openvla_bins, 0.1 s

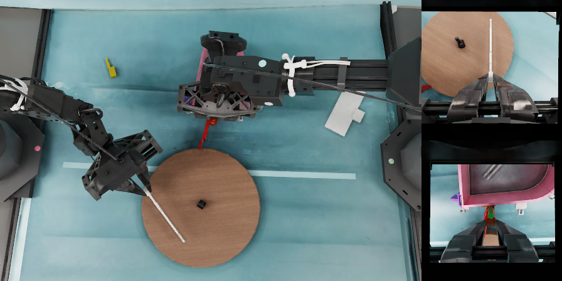R 8 -55 794, -6 23 97, 100 9 4, 17. L -129 98 739, 45 69 56, -79 60 -12, 7. Camera 815, 4 -27 -96

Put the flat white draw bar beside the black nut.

128 128 128 128 128 128 0 128 128 129 127 126 128 0
